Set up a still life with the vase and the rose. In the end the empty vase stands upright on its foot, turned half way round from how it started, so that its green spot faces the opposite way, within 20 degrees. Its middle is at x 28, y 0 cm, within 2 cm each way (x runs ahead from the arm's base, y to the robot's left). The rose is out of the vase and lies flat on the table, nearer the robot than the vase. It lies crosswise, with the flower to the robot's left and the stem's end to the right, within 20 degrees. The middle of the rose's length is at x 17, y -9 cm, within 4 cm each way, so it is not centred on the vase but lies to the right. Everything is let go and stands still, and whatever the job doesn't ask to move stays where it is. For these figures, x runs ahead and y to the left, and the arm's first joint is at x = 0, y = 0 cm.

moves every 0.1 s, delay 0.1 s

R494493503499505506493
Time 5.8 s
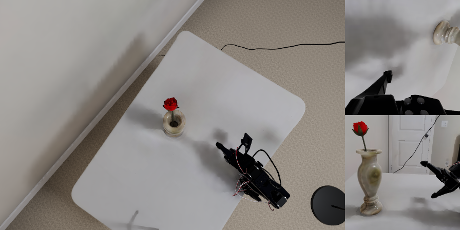C580 R541733262459580544566559454113

R489486506497509512493
R486483507497510515488
R485483508497510515492
R486483507496510515488
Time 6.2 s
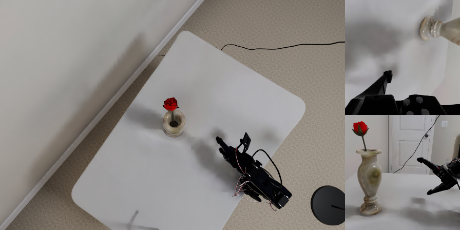C580 R537728264452574547549567445102

R486483507495509515492
R486483507495509515488
R486484507495509515492
R486484507495508515488
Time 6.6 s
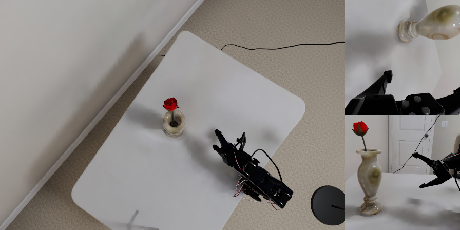C580 R532721267444566550525571434089

R486484507494508515492
R486483507493508515489
R486484506493508515493
R486484506493507516489
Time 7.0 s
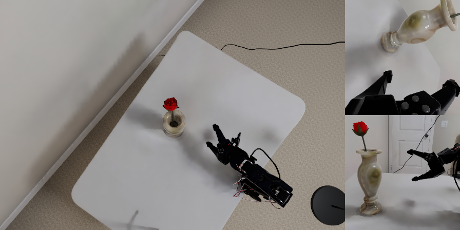C580 R526714270437557552501568426076

R486484507494507516492
R486484507493507515489
R487485507492506515492
R487484507493506516489
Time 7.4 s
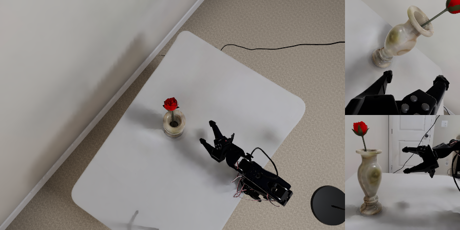C580 R521708273431548554478558421064

R486484506492506516492
R486485506491505515490
R487485507492505515493
R488485508492505516491
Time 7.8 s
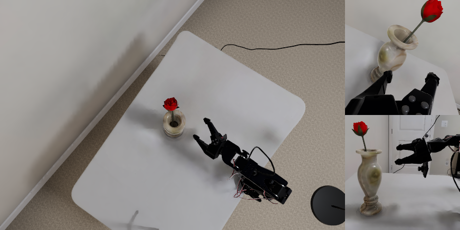C580 R516701276426538556460541418052

R488486508491505516494
R488486507490505515492
R488486507490504515495
R488486508491504515493
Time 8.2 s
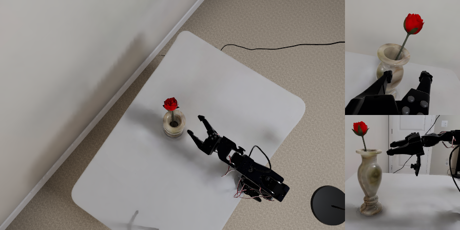C580 R512696279423529557446519418042

R488487508490504515495
R492492505494502509500
R497498502
hold
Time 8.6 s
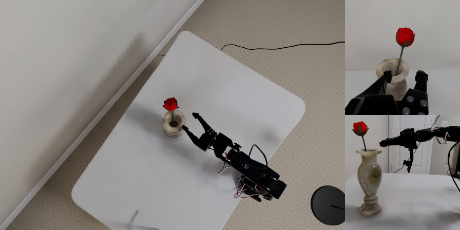C580 R508692282422522558441502419037

hold
R491501508
R484502514
R486502513500501500500
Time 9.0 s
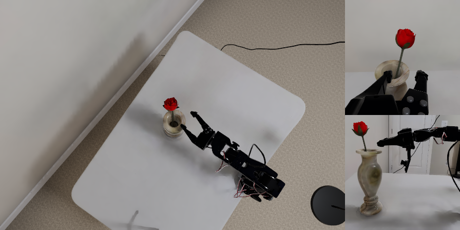C580 R506692283422522558441502419037

R489501510
R490500509
R491501508
R493501506
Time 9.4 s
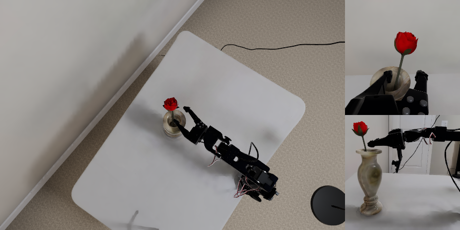C580 R501692287422522558441502419037

R494501505
R494500505
R494501505
R494501505
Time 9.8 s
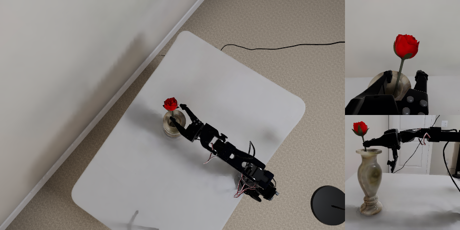C580 R499692289422521558441502419037

R495502504
R498500503
hold
R500501500500500500463
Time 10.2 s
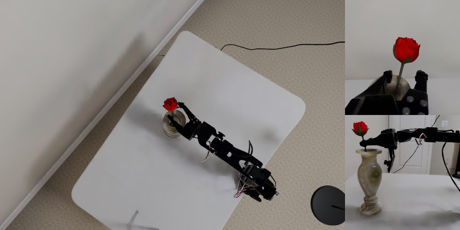C580 R497692290421520558441502419037

R500502500499500500463
R500502501499500500475
R500502501499500500495
hold
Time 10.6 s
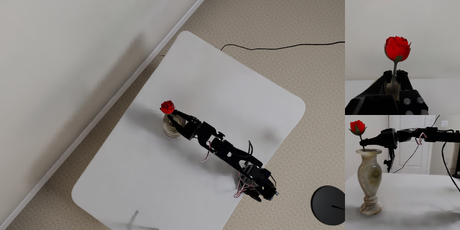C580 R497692290421520558441502419004

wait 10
R502480498503500503497
R504461495505499506497
R506447492507499509497
R507444490508499511497
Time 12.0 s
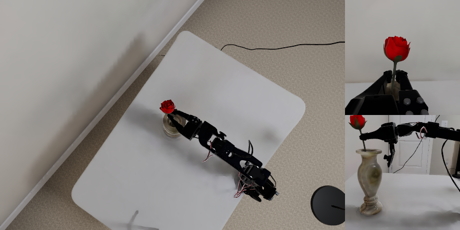C580 R497685290421518558441502419003

R509444489510499513497
R510445488511499514498
R517459483509499507498
R523472479507499500498
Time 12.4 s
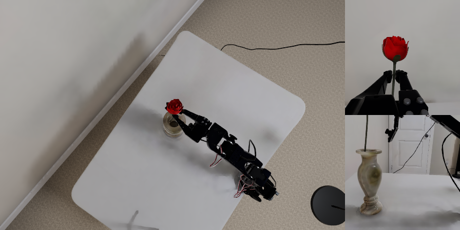C580 R501665286419498559441502419003

R521481481506499497498
R523493481506499491498
R527504479506499485498
R520502484504499491498
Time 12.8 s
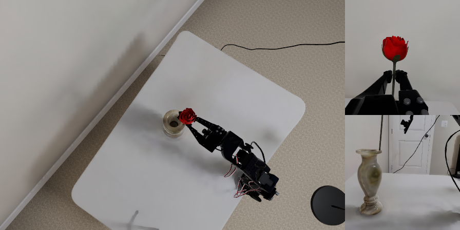C580 R510660280419502559441513420003

R513508492505500490498
R514516495507501484498
R516519496507501482498
R516519497508501483498
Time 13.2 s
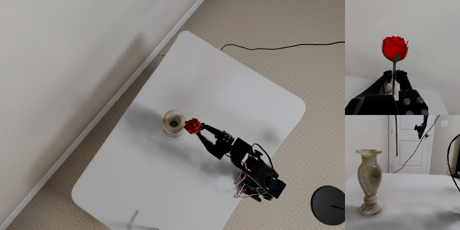C580 R516666276421515559447530421003

R515521499507500483498
R515522499507500482498
R514521499507499482498
R514521498506499482498
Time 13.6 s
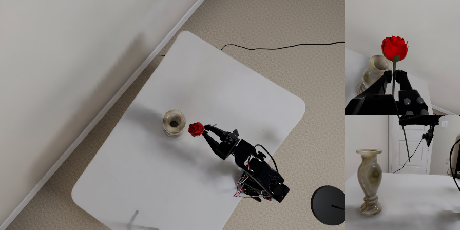C580 R521676277427529562457551425003

R515522498506498482498
R515522499506498482498
R515524499505497482498
R515525498504497481498
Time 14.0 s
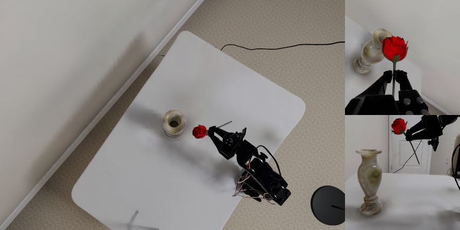C580 R526686277436544563475565429003

R515526497503496481498
R514526498503495482498
R514528498503495482498
R514529497502494482498
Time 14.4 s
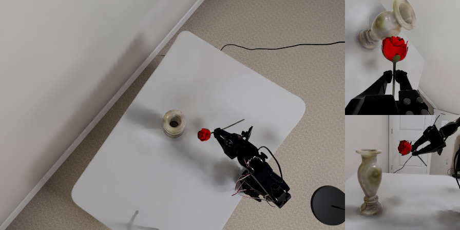C580 R532698276447559561499572430003

R514530497501494482498
R515530497500493482498
R514530497500493483498
R514530498499492484498
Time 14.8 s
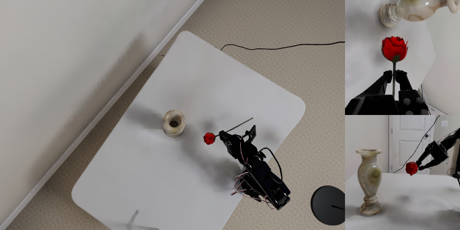C580 R538711275459573555526567431003

R514532498498492483498
R513530498498491485498
R508518499499495491498
R505516499499496494498
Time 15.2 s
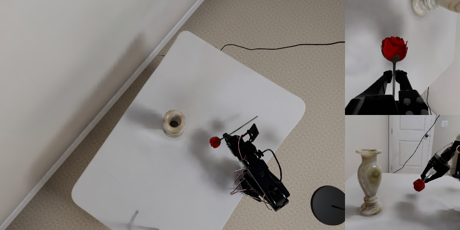C580 R543724274471583548547556432003

R504519500499495494498
R504520499498496494498
R502514500499496496498
R501512500500497497498
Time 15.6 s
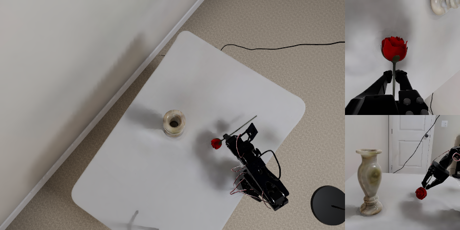C580 R545731274476586545555550433003

R500510500
R500508500500498499498
R500507501
R500507501500498499498
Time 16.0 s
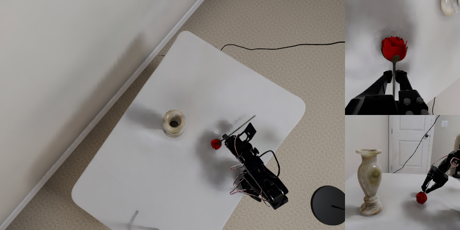C580 R545735274477587543558548434003

R500507500
R500506500
R500504500
hold
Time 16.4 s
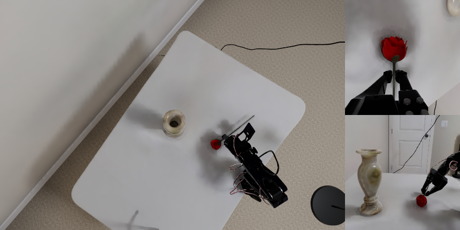C580 R545738274478588542559547434003

hold
hold
hold
hold
hold
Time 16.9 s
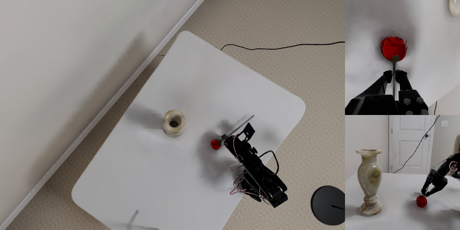C580 R545738274478588542559547434003

R500499500500499500520
R499499500500499500520
R500500500500500500516
hold
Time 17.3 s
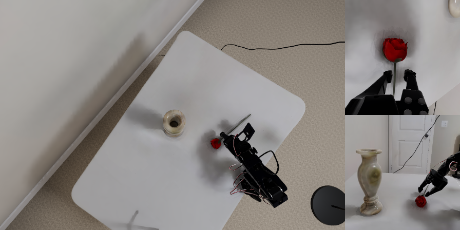C580 R545738274478588542560547435019

hold
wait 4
R503486494502499501500
R506473488504498501500
R498474494509491502506
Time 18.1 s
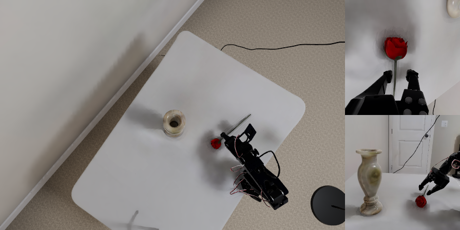C580 R546735272477588543560547435021

R491482500512486501506
R487487503512485500508
R486489504512484499505
R485489506513484499508
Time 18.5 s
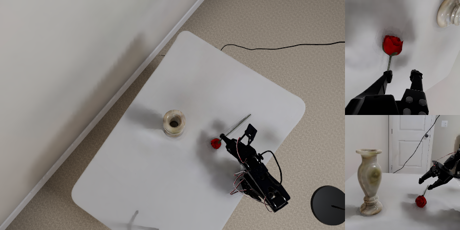C580 R544729272470581550570554454029

R485490506513485499506
R485491505513485498509
R485490505513485498506
R484490505513486498509
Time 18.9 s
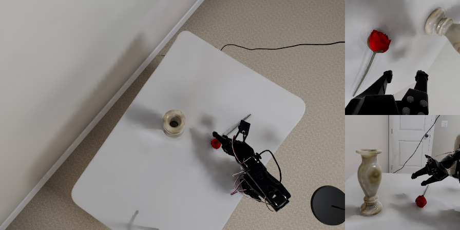C580 R538725274461572557579558481038

R484490505514486498506
R485492504514486498508
R485493504514487498505
R484496503514487498507
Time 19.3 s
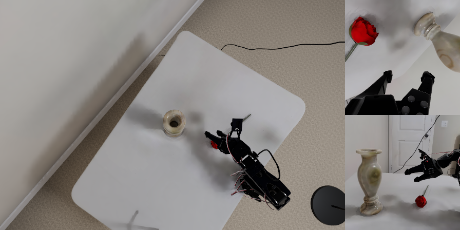C580 R532722276452562562582556508048

R485498502514487497505
R485501501514488497506
R485502501514488497500
R486505500514489496505
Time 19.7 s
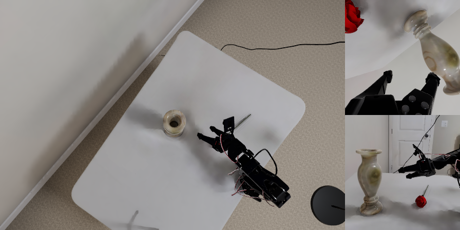C580 R526719278442548566580548535055

R486505499515489496500
R486505499515490496506
R486505500514490496500
R485505500515491497506
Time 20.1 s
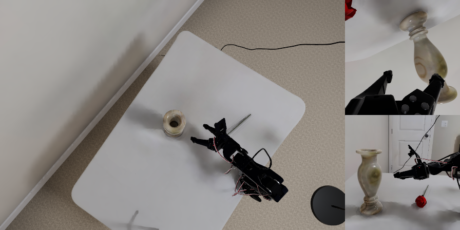C580 R520721279435536567576533556061

R485504500516491497500
R485502500516492498506
R487500501513494499500
R489500501510495499500
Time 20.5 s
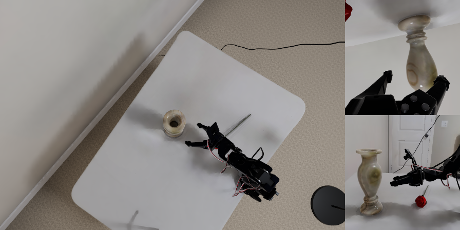C580 R515722279429524566570516570067

R493500500506497500500
R493500499506497500500
R491499500509496499500
R491499500510496499500
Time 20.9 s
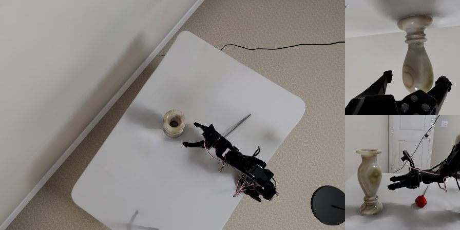C580 R513723280427519565567507574068

R491500500509497500500
R493500499505498500500
R496500499
R498498499
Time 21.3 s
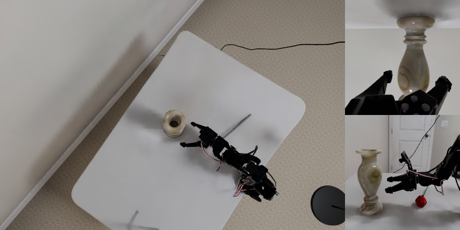C580 R511723280425514564565499576068

R498499499
R498499499
R498499499
hold
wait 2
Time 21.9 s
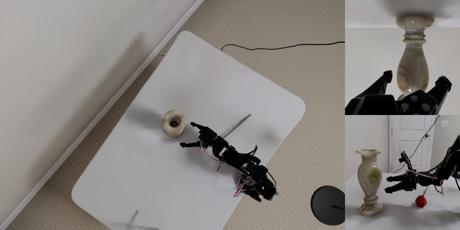C580 R510722280424513564565499576068

hold
R492503506502500502500
R485507511503500504500
R484507512502500503500
R485505511502500502500
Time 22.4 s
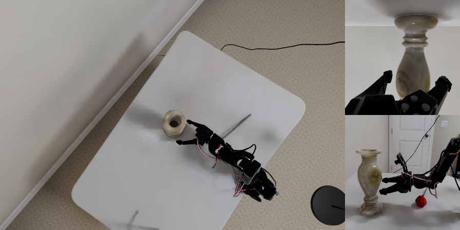C580 R506724283424509564564499577068

R487503510502500502500
R489504509
R489504509500500501500
R488504509
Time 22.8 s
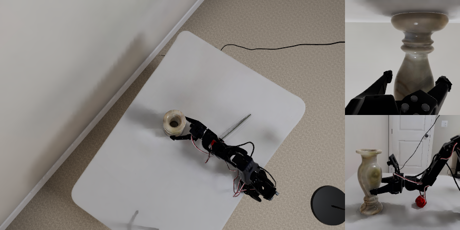C580 R501724287423503564564499577068

R493504505
R498502502
R501501502500501500460
R501501501500501500460
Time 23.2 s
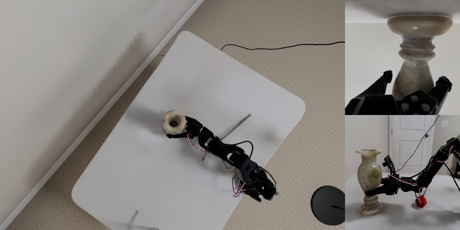C580 R498725288422503563563499578066

R501501502499501500460
R502501502499501499460
R501500502500501500460
hold
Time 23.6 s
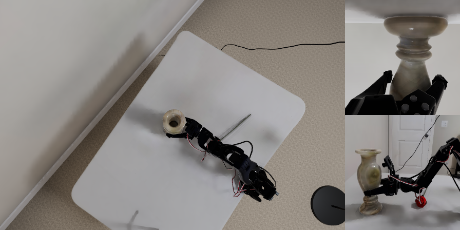C580 R497725287422503562562499578063

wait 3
R509500499500502500490
R518500496500503500490
R524500495499504499490
R524501495499504498490
R524501494500504499490
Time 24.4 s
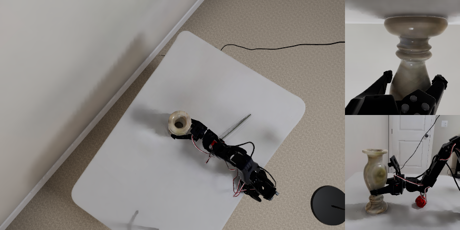C580 R503725286424504565565499576063

R523501494500504499490
R523500494499504499490
R523501493499504499490
R515501496
